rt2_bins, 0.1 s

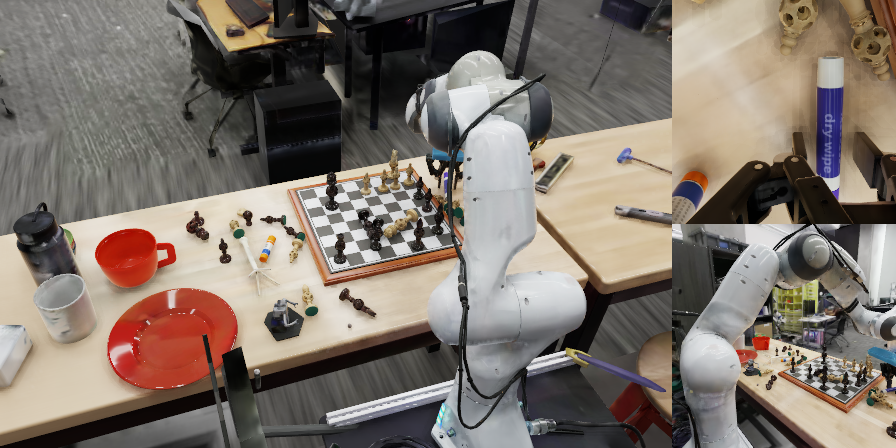R 633 -242 15, 1 0 -100, 44 90 0, 40. Camera -514 458 965, 73 -24 -64, -31 -95 0

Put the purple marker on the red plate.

0 129 128 128 128 127 128 153
